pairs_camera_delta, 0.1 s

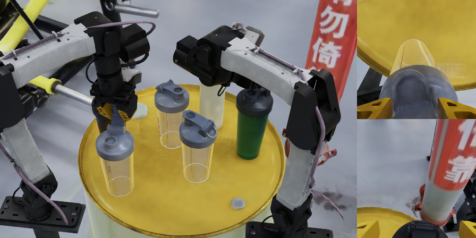R 181 -129 1209, 62 -17 77, 76 40 -52, 60. L -145 -9 1212, 8 75 66, 93 17 -32, 33. Camera 1043, 0 -73 -69

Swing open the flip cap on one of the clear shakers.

R: position x=-9 y=+2 z=+0 rotation rx=-1.3 ry=-3.1 rz=-3.0 grip=+1 | L: position x=+0 y=-1 z=+1 rotation rx=-0.5 ry=+0.0 rz=+0.0 grip=+27
